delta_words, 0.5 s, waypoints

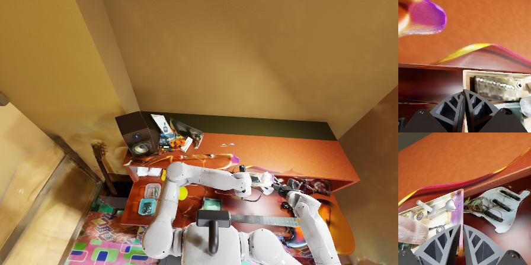R 462 963 392, -10 68 72, 91 36 -22, 4. L 299 968 438, 34 81 49, 94 -34 -8, 5. Camera 1251, 1 78 63, 100 -2 0

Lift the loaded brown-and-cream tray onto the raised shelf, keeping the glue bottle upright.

R right 2 up 1 away 66 tipaway 0 close 4 L right 4 up 5 away 67 tipaway 1 close 5
